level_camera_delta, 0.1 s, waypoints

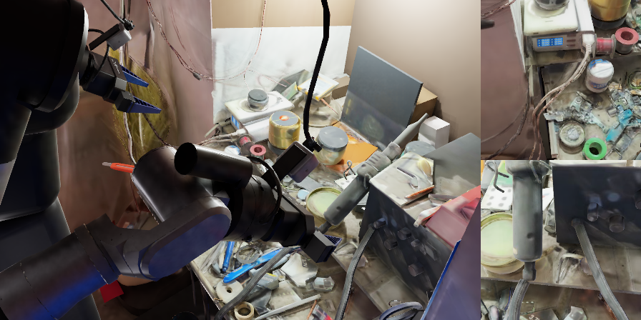R 114 585 515, 66 57 49, 60 -1 -80, 103. L -186 587 854, 77 56 29, 37 -2 -93, 103. Camera 779, 0 67 74, 100 0 0

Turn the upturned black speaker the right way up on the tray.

R450510540485479509500 L492508506500524513500
